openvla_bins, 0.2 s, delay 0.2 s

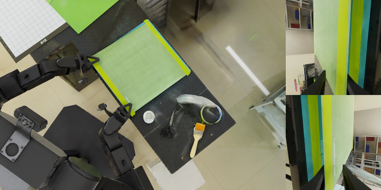R -65 54 1265, 53 -64 55, 35 -42 -84, 27. L -224 -162 1307, 87 -21 46, -33 44 83, 27. Camera 1288, 0 -18 -98

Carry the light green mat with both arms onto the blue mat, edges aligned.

119 134 125 128 127 129 72 119 135 126 127 126 128 71
